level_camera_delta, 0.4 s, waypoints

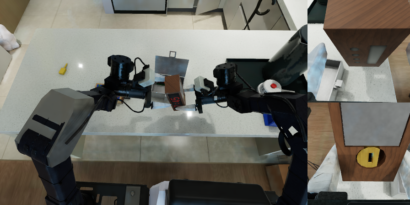R 91 553 278, -96 29 1, 1 2 100, 62. L 43 503 279, 98 21 -1, -1 1 -100, 91. Camera 691, 0 90 43, 100 0 0

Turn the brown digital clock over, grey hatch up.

R500500500500500500460 L485496501500500500501
